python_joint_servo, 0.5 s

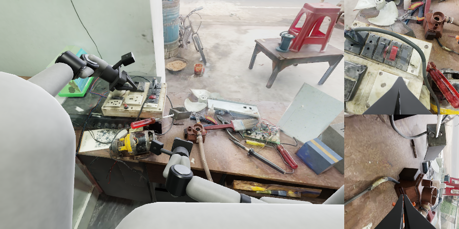R joints -1 14 -65 -104 -50 73 1, 463 28 70, 84 -6 -55, 52 -25 82, 1. L joints -40 44 -27 -76 15 12 -73, 617 217 232, 18 -69 -70, -97 -25 0, 0. Torso joints 707. Base. Camera 64 61 639, 71 0 -71, 1 -100 1
right.servo_j([-0.025, 0.247, -1.137, -1.817, -0.879, 1.278, 0.024])
right.gripper.move(0.001)
left.servo_j([-0.695, 0.769, -0.463, -1.320, 0.267, 0.206, -1.267])
left.gripper.move(0.000)
torso.move(0.707)
base.move(0.000, 0.000, 0.000)

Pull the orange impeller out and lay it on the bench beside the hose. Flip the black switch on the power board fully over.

right.servo_j([0.220, 0.097, -0.967, -1.623, -1.076, 1.102, 0.193])
right.gripper.move(0.000)
